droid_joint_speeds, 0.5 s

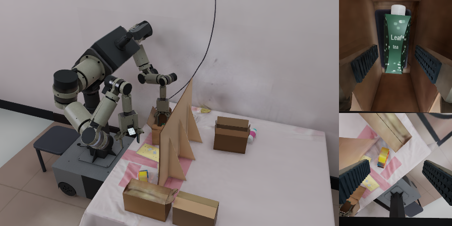R joints -148 -61 47 105 88 -132 -65, 329 -438 382, -1 -1 -100, -69 -72 2, 76. L joints 14 105 107 74 0 -105 56, 274 141 101, 1 -7 -100, 98 20 0, 56. Camera 886 -1413 1325, -28 78 -56, 94 34 0

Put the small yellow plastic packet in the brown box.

[0.00, 0.00, 0.00, 0.00, 0.00, 0.00, 0.00, 0.00, -0.06, 0.03, -0.02, 0.12, 0.02, -0.19, 0.00, 0.27]
